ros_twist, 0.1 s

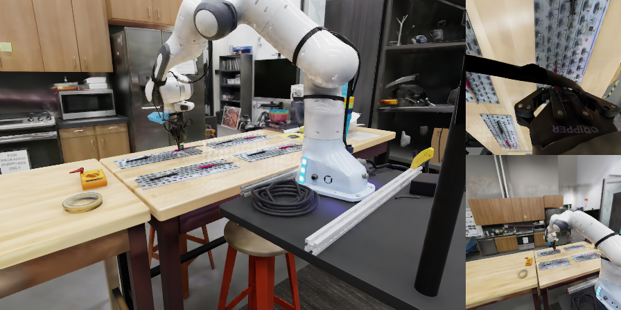R 638 90 31, -3 -11 -99, 100 -10 -2, 10. Camera -413 720 358, 71 -64 -29, -67 -74 -1

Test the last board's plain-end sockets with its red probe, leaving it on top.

twist: {linear: {x: 0.000, y: -0.002, z: -0.011}, angular: {x: 0.00, y: 0.00, z: 0.00}}
gripper: {position: 0.000}
